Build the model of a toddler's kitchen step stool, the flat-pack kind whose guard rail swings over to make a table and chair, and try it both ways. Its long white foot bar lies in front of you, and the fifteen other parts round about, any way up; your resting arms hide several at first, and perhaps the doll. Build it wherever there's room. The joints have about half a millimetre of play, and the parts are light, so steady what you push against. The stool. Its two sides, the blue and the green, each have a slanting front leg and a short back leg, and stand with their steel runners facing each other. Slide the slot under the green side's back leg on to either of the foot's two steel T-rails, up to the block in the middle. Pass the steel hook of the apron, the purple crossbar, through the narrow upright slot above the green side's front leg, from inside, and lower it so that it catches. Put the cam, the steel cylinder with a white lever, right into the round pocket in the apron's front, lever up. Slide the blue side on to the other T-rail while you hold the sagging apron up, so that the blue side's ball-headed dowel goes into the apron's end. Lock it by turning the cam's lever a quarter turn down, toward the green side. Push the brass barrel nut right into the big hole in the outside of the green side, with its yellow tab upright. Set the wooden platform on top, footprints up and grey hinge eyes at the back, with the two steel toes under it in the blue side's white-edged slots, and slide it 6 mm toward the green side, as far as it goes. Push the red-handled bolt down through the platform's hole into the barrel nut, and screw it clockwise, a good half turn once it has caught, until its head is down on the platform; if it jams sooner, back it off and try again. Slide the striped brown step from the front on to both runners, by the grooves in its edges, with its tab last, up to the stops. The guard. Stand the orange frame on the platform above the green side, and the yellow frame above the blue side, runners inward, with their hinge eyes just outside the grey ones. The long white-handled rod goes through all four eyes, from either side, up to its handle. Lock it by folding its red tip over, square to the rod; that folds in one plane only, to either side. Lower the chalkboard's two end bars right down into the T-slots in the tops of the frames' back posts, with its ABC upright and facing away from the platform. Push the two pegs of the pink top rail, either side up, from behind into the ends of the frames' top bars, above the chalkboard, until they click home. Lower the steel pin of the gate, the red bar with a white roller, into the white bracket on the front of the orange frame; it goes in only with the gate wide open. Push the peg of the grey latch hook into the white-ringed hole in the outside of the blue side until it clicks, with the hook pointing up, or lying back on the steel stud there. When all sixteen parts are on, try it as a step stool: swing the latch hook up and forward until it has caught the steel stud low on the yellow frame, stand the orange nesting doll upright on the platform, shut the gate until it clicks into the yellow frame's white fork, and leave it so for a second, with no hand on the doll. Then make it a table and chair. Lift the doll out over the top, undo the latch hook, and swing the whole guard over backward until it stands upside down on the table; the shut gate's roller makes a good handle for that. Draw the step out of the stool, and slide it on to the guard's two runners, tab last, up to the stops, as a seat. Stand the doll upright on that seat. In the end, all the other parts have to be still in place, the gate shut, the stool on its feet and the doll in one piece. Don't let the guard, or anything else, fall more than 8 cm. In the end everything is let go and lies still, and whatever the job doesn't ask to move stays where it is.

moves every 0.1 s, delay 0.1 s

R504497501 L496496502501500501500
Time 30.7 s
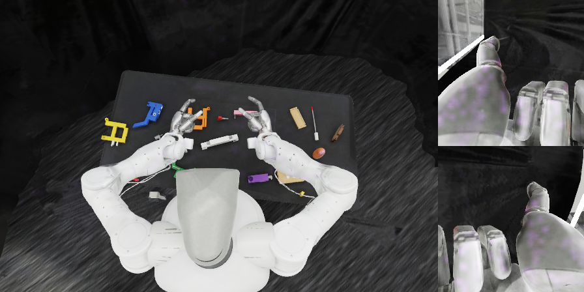C572 R523769382415491552461445426095e596727288 L473775384587486547468556576095e392738292

R509495503501501499500 L491492503502499501500
R509494503 L490492503
R509494503501502498500 L491492503501499501500e495504492
R509494503e505504492 L490491503502499501500e495505491
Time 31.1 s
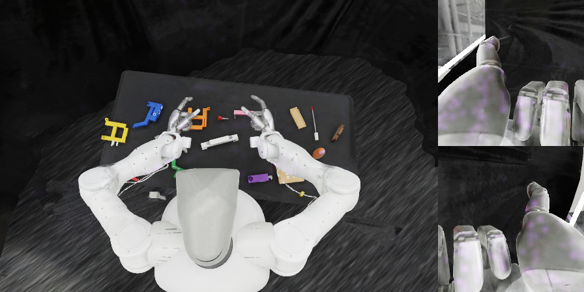C572 R526767383416491553459447426095e597727287 L471772385587486547467554577095e391737292

R510494503501501498500e506506491 L489493503502498501500
R511495503501501498500 L490491504502499502500
R511493504502502499500 L489491504
R510493504 L489491504502499501500
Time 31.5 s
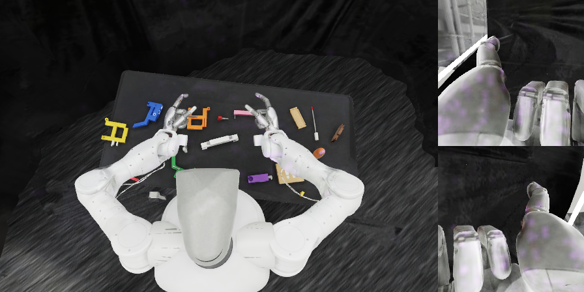C572 R530765384417493555456449426095e599727284 L466768387586486548465552578095e389737289

R510493503501501498500 L490491503502498501500e496503493
R506496502 L494494502e497506493
R507496502501501499500e503504495 L493497502501499501500
R509494503501502499500e504504493 L491493503
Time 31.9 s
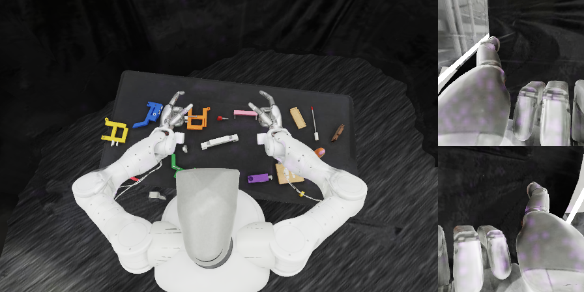C572 R534762385417493556454451426095e600725283 L463765388586486550463549578095e387737287

R511494503501502499500 L489490504502499502500
R511493504501501498500 L489490504
R511493504501501498500 L489491504502499501500
R511493503502502499500 L490491503502499501500e497502494
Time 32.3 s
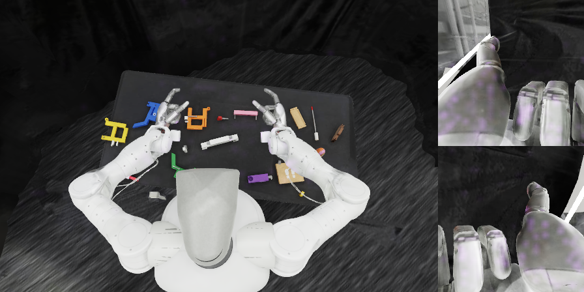C572 R538760387419494558451453426095e602725281 L459761390585486550461547579095e385736286

R510493503502502499500 L490490503502499502500e497502494
R510493504 L490493503502499501500
R510493504501501498500 L490492503502499501500
R511493504 L489491503502499501500
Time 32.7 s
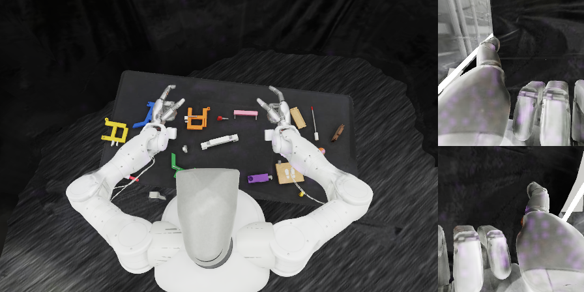C572 R543757388420494559449455427095e603724280 L455757391585486551459544580095e384736284

R511494503501502498500 L489490504502499501500
R511494503501502498500 L489490504502499502500
R511493504501501498500 L490491504
R511492504502501498500e503502495 L490491504502499501500
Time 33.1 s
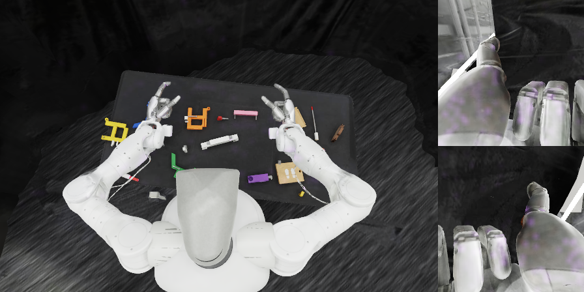C572 R547754389421496561446458427095e604722279 L450754393584486552457541581095e383734284

R510493503e502502495 L489491504502498501500
R510495503501502499500 L490491503502499501500
R511493504 L490491503502499502500
R511493504501502498500 L489490504
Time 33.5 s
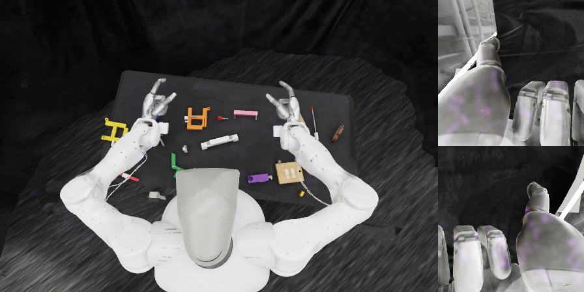C572 R552751391422496563444461428095e605722277 L446750394584486553455538581095e381733283

R511493504 L489490504502499501500e498501496
R511493503501501499500 L489491504502498501500e499502496
R511493503502501498500 L490493503501498501500
R510493504502502498500 L489491503502499502500
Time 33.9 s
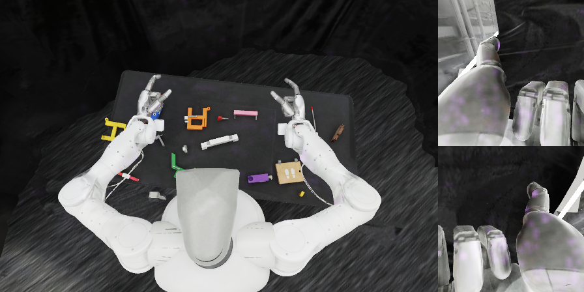C572 R557749392423497564441463428095e606721276 L442746396583486554453535581095e381732282

R510493504 L489491504502499502500
R510493503501501499500 L490491504502499501500
R511493503501501498500 L490491503502499501500
R511493504501502498500 L490491503502499501500
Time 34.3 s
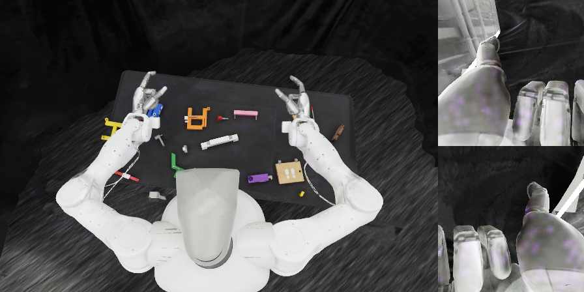C572 R561746393425498566439466429095e607719276 L438742397582486555451532581095e380731281

R511493504501502498500 L490490504502499501500
R511493504502501498500 L490490504502499502500
R511493504502501499500 L489491504502499502500
R510492503501502499500 L489491503502499501500
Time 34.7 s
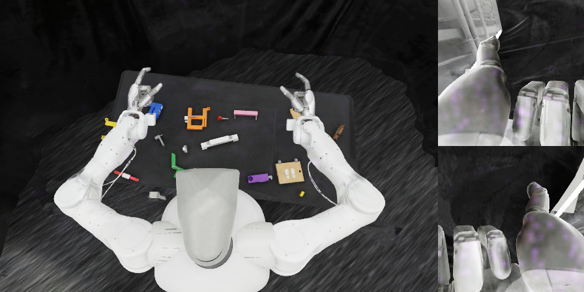C572 R566743395426499567436469430095e607718275 L434738399582486556449529581095e379729281

R510492503501502498500 L490490503502499501500
R510493503 L490491503502499501500
R511493504501501499500 L490491504502499501500
R511493504502501498500 L490491504502499502500
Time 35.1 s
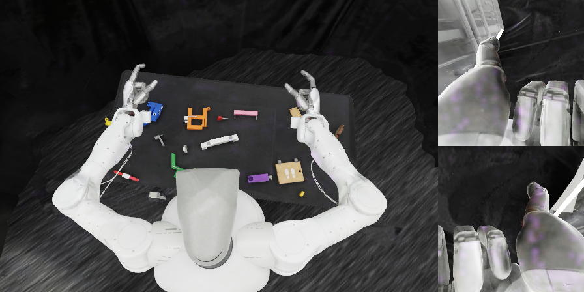C572 R570740396428499569434471431095e608717274 L429735401581485557448526581095e379728281

R511493504502502498500 L490491503
R512492504 L490491503501499501500
R512492504501501498500 L490491503502498501500
R511492504502502498500 L491492503
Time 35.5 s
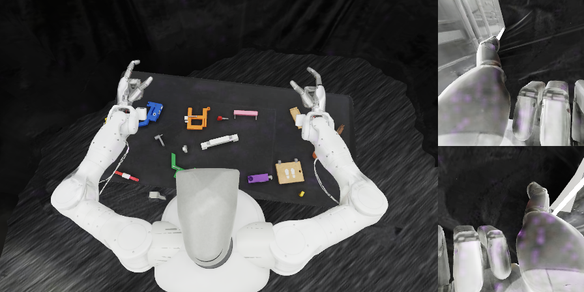C572 R575737397429500571432474432095e608716274 L425731402581485557446523581095e378727281

R511492503 L490491503502499501500
R508494502501501499500 L493493503
R508495503501501498500 L496496502
R508495503 L497497501501500501500
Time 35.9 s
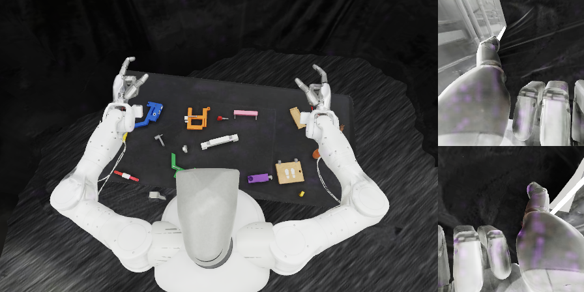C572 R579735398431500572430477433095e608715274 L422728403580485558445521581095e378726281

R508495503501501499500 L497497501
R507495502 L498497501
R506495502501501499500 L498498501
R506496502 L498498500
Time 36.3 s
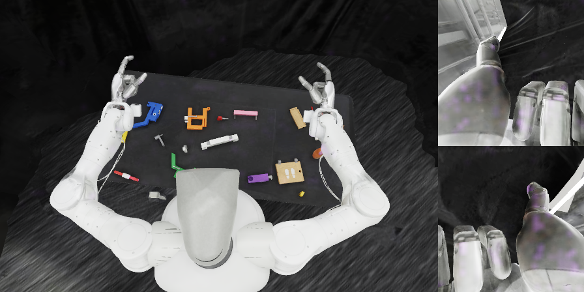C572 R582733399432500573429478433095e608715274 L421727404580485558445520581095e378726281

R505496502501501499500 L498498500501499501500
R505496502 L498498501
R505497502 L498499501
R503497501 L499499500
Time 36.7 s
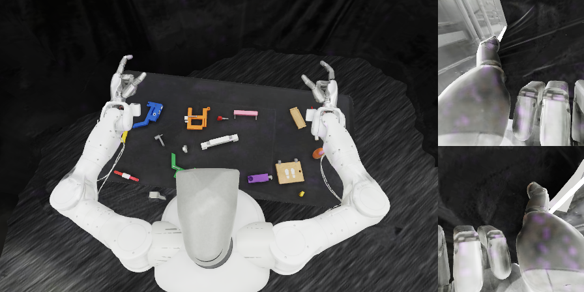C572 R585732400433500574428480434095e608715274 L420726404580485559444519581095e378726281

R503497501500501499500 L499498500
R503497501 L499498501
R503498501 L499499501
R502499501
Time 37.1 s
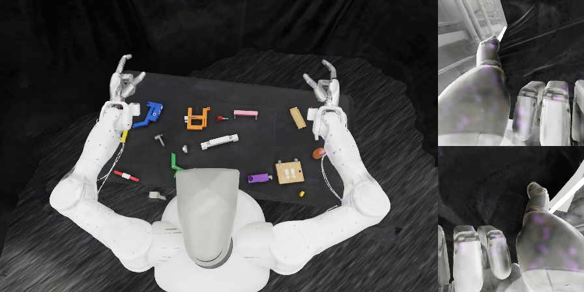C572 R586731401433501574427481435095e608714274 L420726404580485559444518581095e378726281

R501499501
R502498501501500499500
R502498501
R502497501
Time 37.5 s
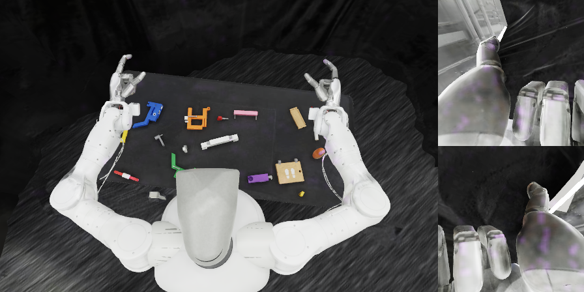C572 R587730401433501575427481435095e608714274 L420726404580485559444518581095e378726281

R502497501
R503498501501501500500
R503498501
R502498501
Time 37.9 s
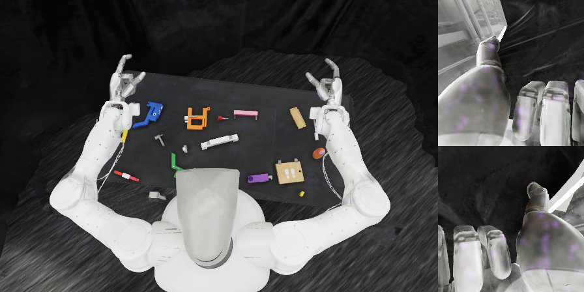C572 R589729401434500575426482435095e608714274 L420726404580485559444518581095e378726281

R501498501
hold
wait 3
R495504499499499497500
R491508498499498495500
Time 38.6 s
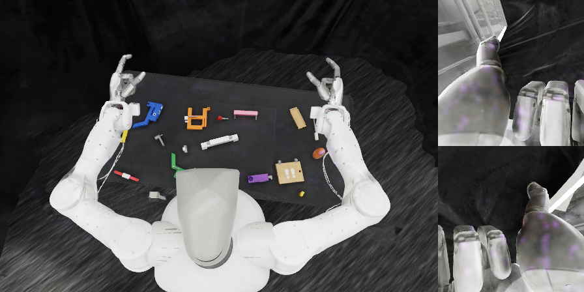C572 R589729401434501575426483435095e608714274 L420726404580485559444518581095e378726281

R493506499499498497500
R493506499499498497500
R491508499499497495500
R489509498499497495500
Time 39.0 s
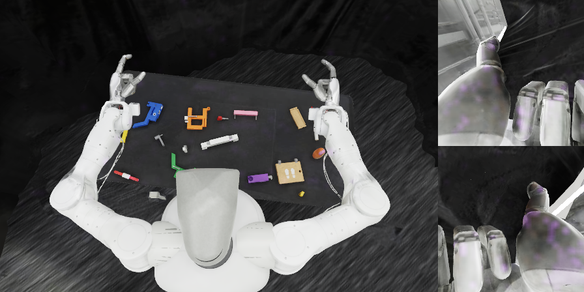C572 R585732401432506573427486433095e608714275 L420726404580485559444518581095e378726281

R489509498499497495500
R489509499499497495500
R490509499498498496500
R490509498498498496493
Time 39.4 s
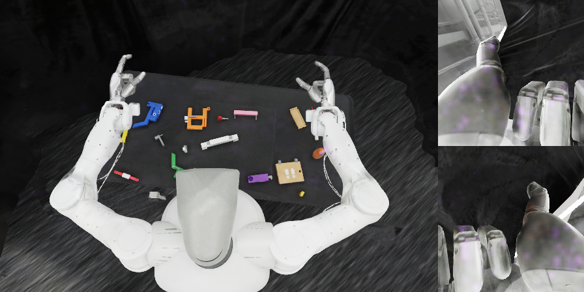C572 R581736400429513570429490430095e608714275 L420726404580485559444518581095e378726281

R490509498499497495493
R489509498499497495500
R489509498499497495500
R489509499499497495500
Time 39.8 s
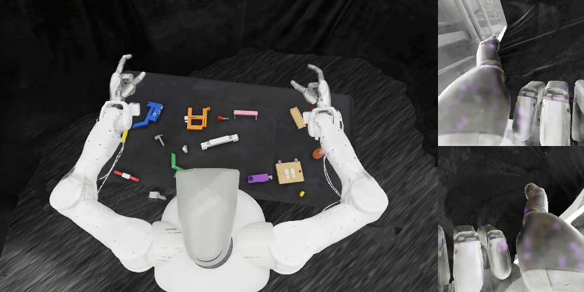C572 R576740400428519566432493427089e607714276 L420726404580485559444518581095e378726281

R489509499499497495500
R492507499499498496500
R492507498499498496492
R490508498499497496492
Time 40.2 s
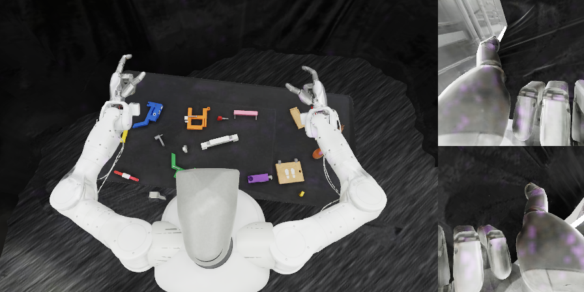C572 R572743399427525563434496425086e607714277 L420726404580485559444518581095e378726281

R489509499498497495500
R489509499498497495500
R489509498499497495500
R489509498499497495500
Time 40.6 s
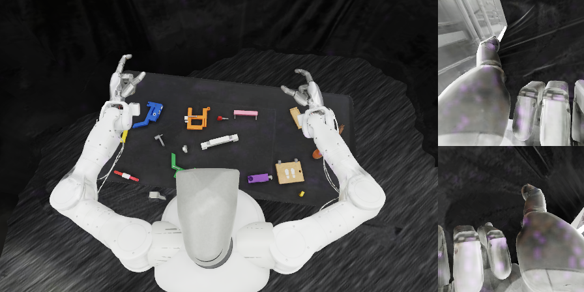C572 R568747399426532559437499422080e606714279 L420726404580485559444518581095e378726281

R492507499499498497500
R492507499499498497491
R490509498499498495491
R489509498499497495500
